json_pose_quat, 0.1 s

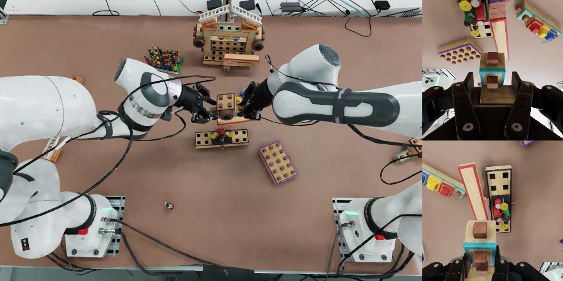R 343 -37 237, 1 49 -87, -100 1 -1, 32. L 345 55 226, -1 -73 -69, 100 -1 0, 55. Camera -49 58 1044, 33 1 -95, 1 -100 -1
{"right": {"position": [0.343, -0.037, 0.237], "rotation": [0.183, -0.680, 0.688, 0.177], "gripper": 0.032}, "left": {"position": [0.345, 0.055, 0.226], "rotation": [0.278, 0.654, 0.645, -0.280], "gripper": 0.055}}

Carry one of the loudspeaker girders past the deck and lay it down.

{"right": {"position": [0.342, -0.037, 0.238], "rotation": [0.183, -0.681, 0.687, 0.178], "gripper": 0.000}, "left": {"position": [0.342, 0.055, 0.229], "rotation": [0.280, 0.653, 0.644, -0.284], "gripper": 0.052}}
